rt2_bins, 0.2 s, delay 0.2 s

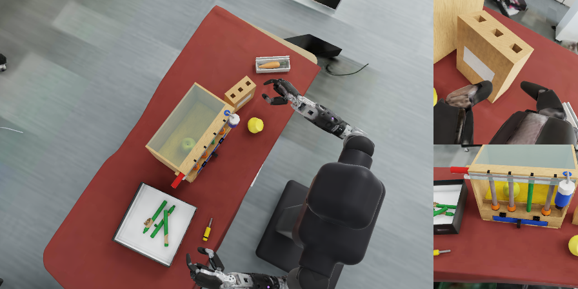R 370 -381 132, 87 8 -49, 26 -91 31, 35, tips 19 10 142, 21 70 146, 4 36 87, -12 31 84, -31 30 83. L 353 311 243, 84 -50 -21, 54 71 46, 35, tips 14 15 141, 13 74 147, 15 37 84, 30 31 80, 47 27 75. Camera 324 192 1409, 10 -21 -97, -91 -42 0

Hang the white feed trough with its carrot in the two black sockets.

0 130 91 120 111 149 128 149 128 128 128 128 128 128 128 128 128 128 128 128 128 128 128 128 128 128 128 128 128 150 128 128 128 128 128 128 128 128 128 128 128 128 128 128 128
